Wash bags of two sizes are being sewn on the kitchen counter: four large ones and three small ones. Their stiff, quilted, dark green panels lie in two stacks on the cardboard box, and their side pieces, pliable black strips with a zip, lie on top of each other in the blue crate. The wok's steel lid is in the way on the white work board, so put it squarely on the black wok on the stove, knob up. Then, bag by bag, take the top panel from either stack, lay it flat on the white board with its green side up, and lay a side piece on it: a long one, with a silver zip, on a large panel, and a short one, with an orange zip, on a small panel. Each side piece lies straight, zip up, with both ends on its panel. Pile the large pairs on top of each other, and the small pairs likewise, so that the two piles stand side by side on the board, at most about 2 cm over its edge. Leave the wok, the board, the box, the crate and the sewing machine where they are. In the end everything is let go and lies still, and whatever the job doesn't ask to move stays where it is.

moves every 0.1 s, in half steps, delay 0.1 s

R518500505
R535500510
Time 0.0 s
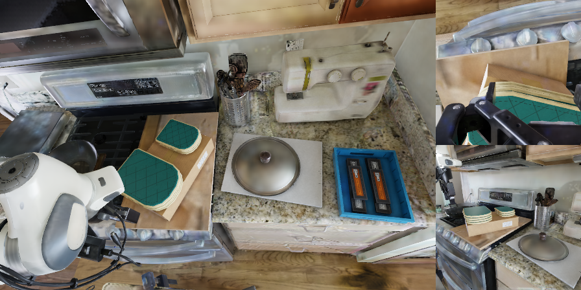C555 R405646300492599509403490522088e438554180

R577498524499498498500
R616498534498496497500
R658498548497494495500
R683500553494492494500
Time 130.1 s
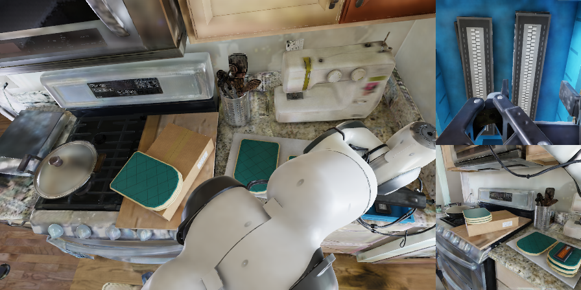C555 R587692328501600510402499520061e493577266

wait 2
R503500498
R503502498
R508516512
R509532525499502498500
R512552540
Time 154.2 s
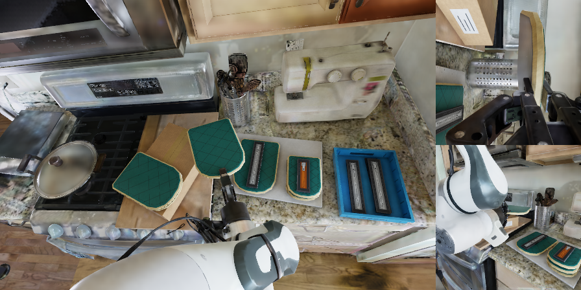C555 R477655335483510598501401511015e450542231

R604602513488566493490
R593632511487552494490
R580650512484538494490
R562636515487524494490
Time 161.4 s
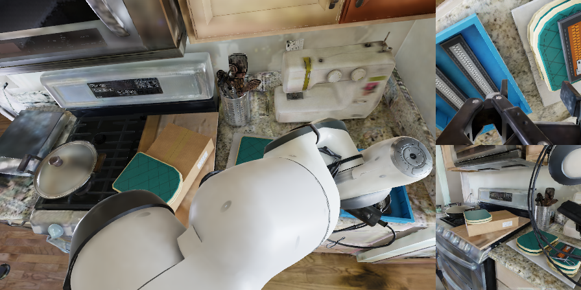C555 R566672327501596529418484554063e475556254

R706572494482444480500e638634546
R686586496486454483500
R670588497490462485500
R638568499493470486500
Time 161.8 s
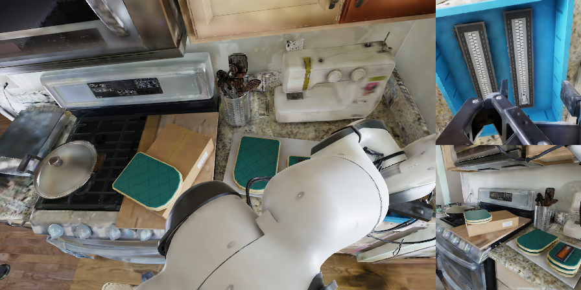C555 R589684325500598522405493531063e491571261

R611544502497478488500
R582512501498486489500
R559488499499492491500
R546474497497496492500
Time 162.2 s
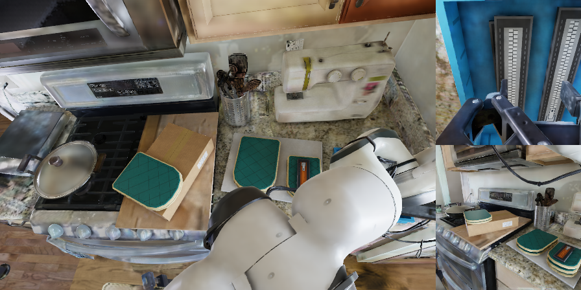C555 R600695326500598521402496521063e501584263

R538470492497498492500
R533470488497498492500
R532474486497500492500
R526480488
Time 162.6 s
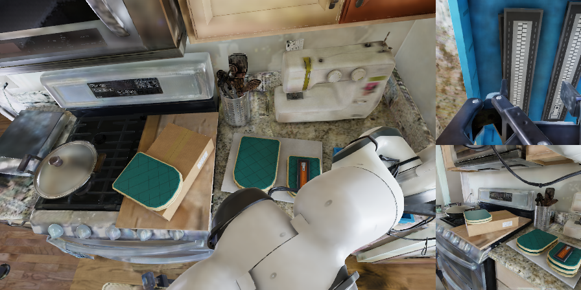C555 R603694327502598521402498519063e502586263

R516486492
R507494496
hold
R497500502
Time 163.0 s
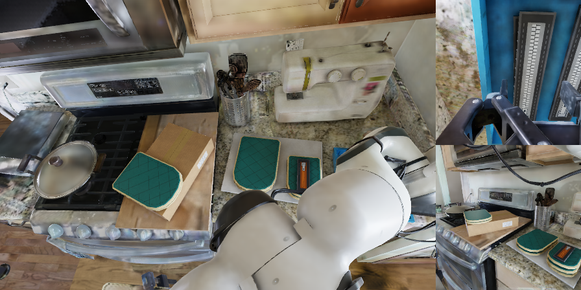C555 R606692325504598520402500519063e502586262

R497500502
hold
hold
hold
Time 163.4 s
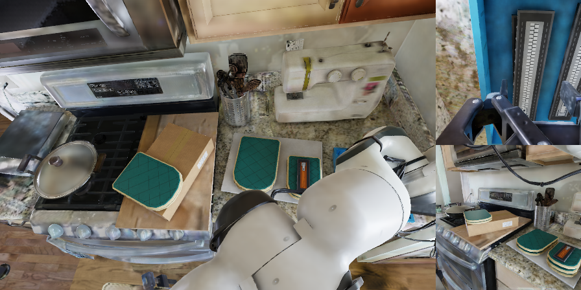C555 R606692326504598520402500520063e502586263

hold
R500516512
R503530527
R506550539
R511566550500502500500
R513566542499502498495
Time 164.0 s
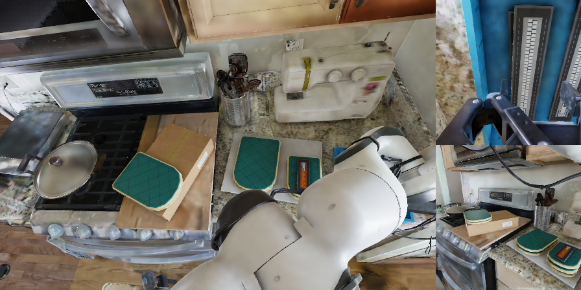C555 R605695328503598520402499520063e503589264

R514558529499502498495
R515538516
R517518511
R517506508
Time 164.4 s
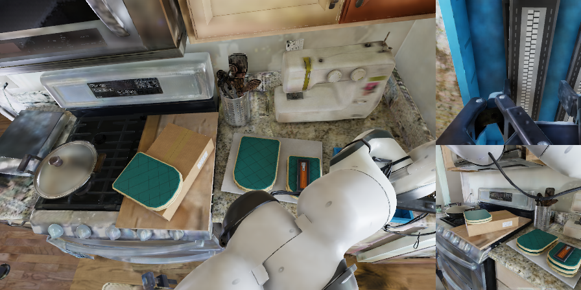C555 R605703332502598520402498521058e505595266

R513504506
R510506505
R509506503
R508506502
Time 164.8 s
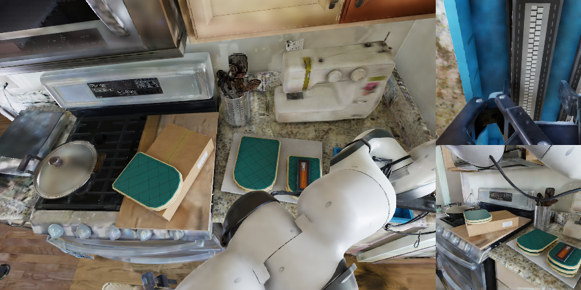C555 R606703333503598520402498521058e505596266

R507504500
R506502501
R504500499
R503498498
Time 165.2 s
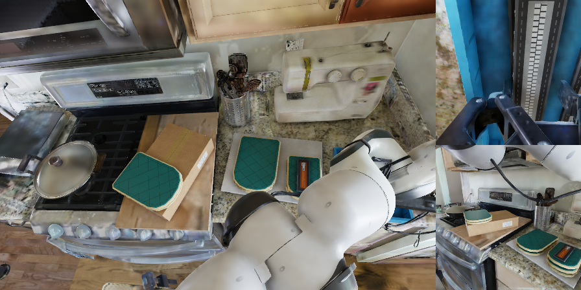C555 R606703333503598520402499521058e505597266

hold
hold
hold
hold
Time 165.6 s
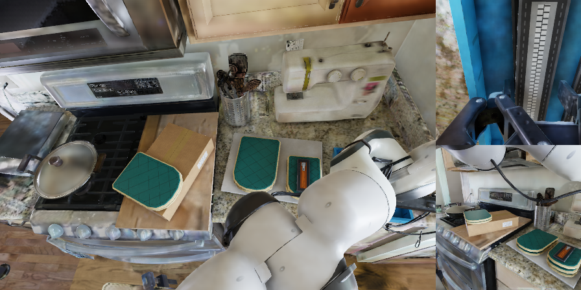C555 R607703333504598520402499521058e505597266

hold
R497500499500500500464
R497500499500500500464
R497500499500500500467
R497500499500500500476
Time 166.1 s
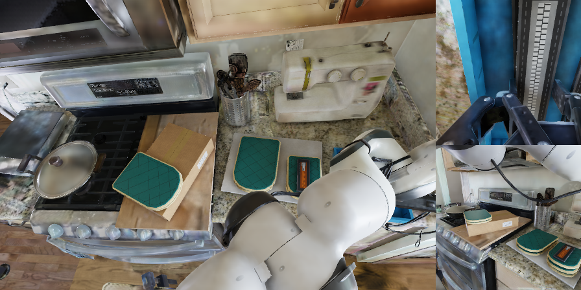C555 R607703333504598520402500521043e505597267

R497502499500500500481
R497502499500500500481
R497502499500500500481
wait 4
R497484499
R497466499
R497426499
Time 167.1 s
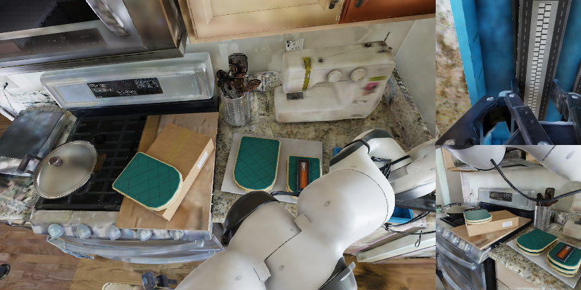C555 R607703333504598520402500521041e505597267

R496388498
R492344495
R485318491
R438336497497500507490
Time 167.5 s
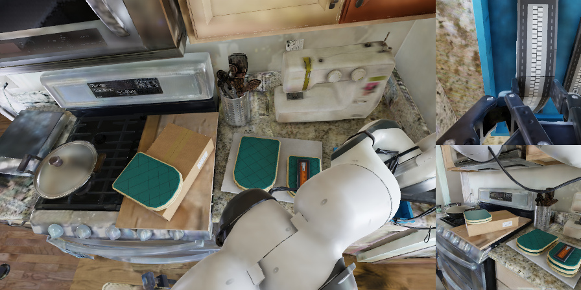C555 R609690334506598521402502521041e503591266

R393364505496500505490
R343420512496500505490
R310460516494500506490
R296484513495500503490
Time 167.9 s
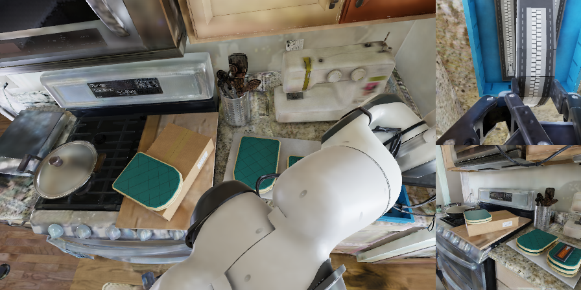C555 R597671338505597522402500522041e494576264

R296492509
R298490505496502501490
R301486503
R305482505
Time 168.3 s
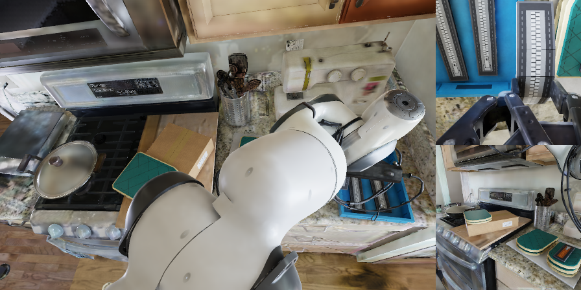C555 R569672344504598521403500522041e479563262

R307480509500502500490
R310480512
R311480514
R315490516499502498490
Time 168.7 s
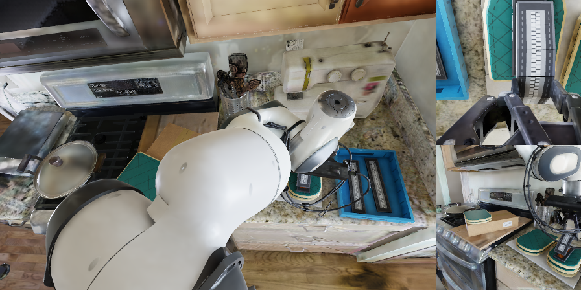C555 R540671348504598520403499524041e466554258

R318498518
R337514518
R358528516
R399528511
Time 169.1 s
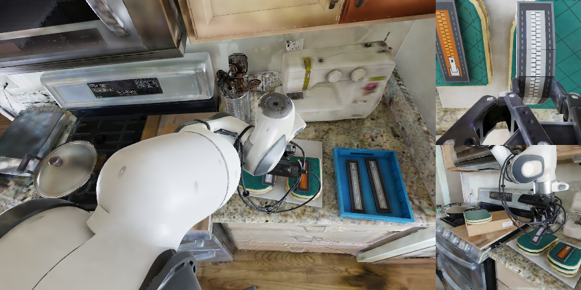C555 R513674352504598520403499525041e457550254

R431522507
R467508505
R489496505
R501488504
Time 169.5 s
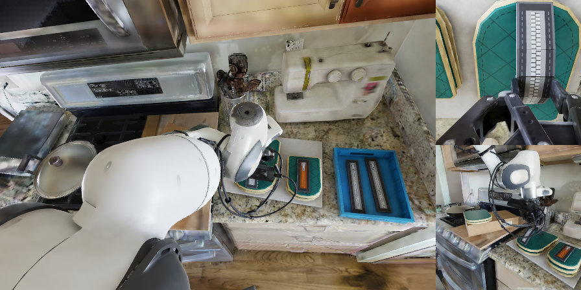C555 R501679353504598520403499525041e454549255

R502486506
R502486506
R502488506
R502490506
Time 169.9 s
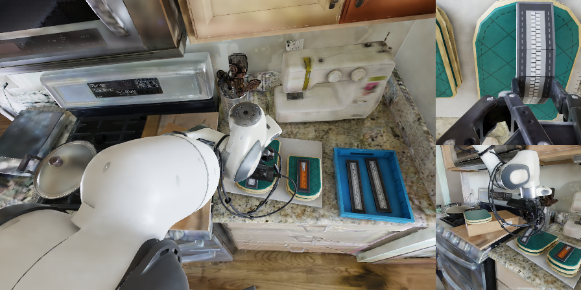C555 R501678353505598520403500525041e454549255

R502494503
hold
hold
hold
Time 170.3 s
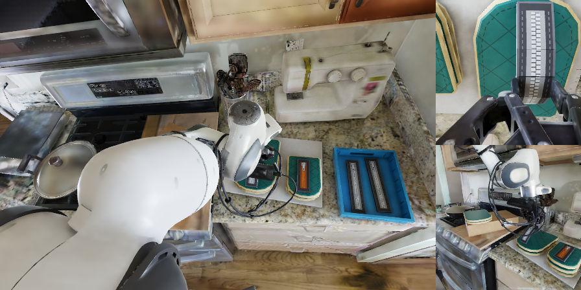C555 R502677354506598520403500524041e454549254

hold
hold
hold
hold
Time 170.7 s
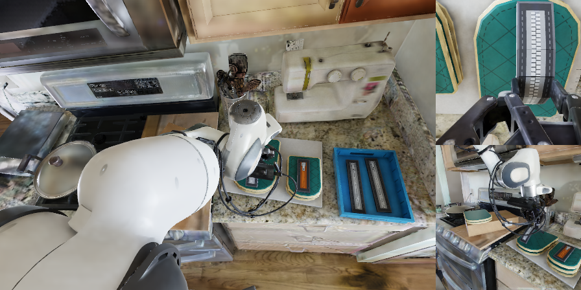C555 R502677354505598520403500524041e454549254

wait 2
R504508514
R507514526500502500490
R513526549
R517536566500504500490
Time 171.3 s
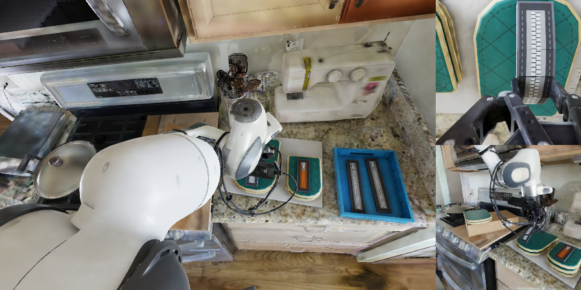C555 R502677355505598520403500525041e455550255

R514556555
R511572538
R506578524
R505578518
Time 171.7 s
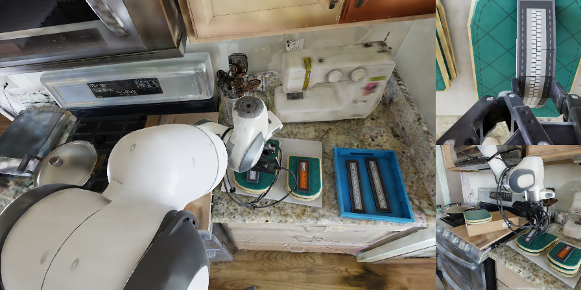C555 R503684360505598518403500526041e458554263

R505564516
R504550514
R504530514506502498490
R504514514506502498490
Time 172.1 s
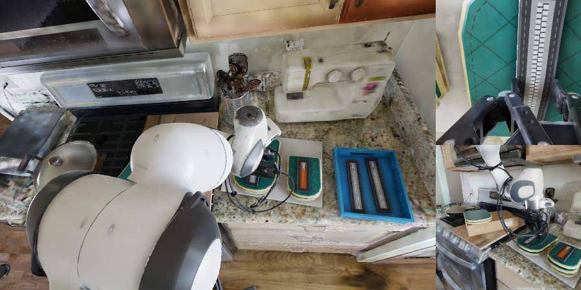C555 R503694361505598517403500525041e460558268

R503504512506502498490
R503500512506502498490
R502500511506502498490
R503500508504502499490
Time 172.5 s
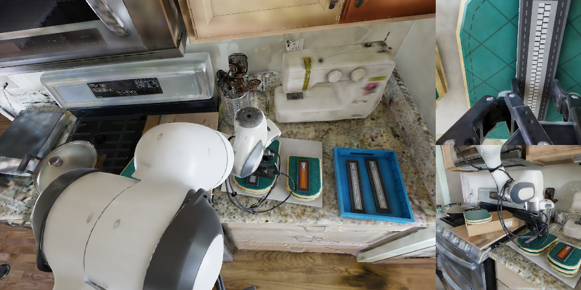C555 R504695362505598518403501525041e460559269

R502502506504502499519
R499504503503502501519
R498504501503502501519
R497502499501500502512
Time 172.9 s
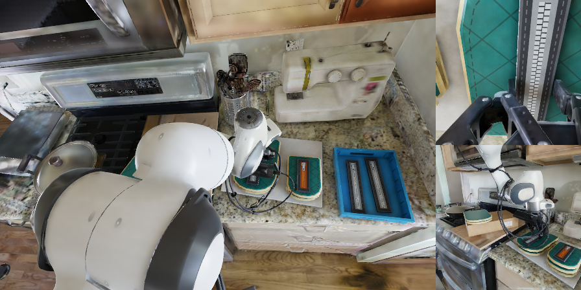C555 R504695363506598519404501526052e460559269

hold
hold
hold
hold
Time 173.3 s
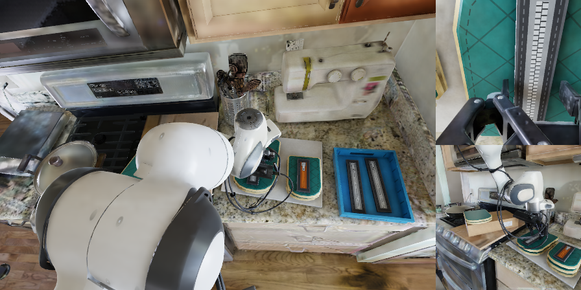C555 R504695363505598520404500527060e460559270

hold
hold
hold
hold
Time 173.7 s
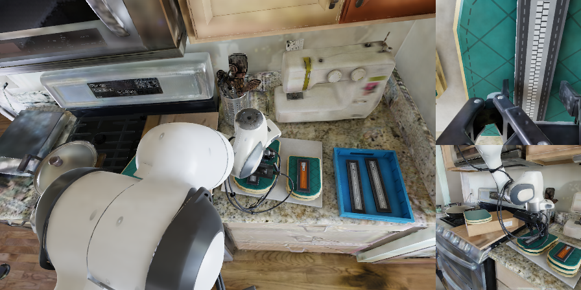C555 R504695363505598520404500526060e460559270

R501482497
R501464497
R496426498
R491392494499502503500
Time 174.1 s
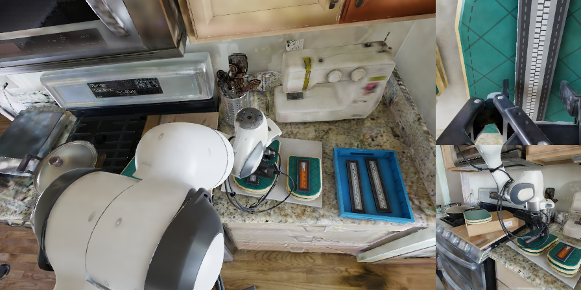C555 R504693363506598521403500526060e460558268

R453370490499506510500
R416362485502508518500
R374374482505514526500
R344392477505516530500
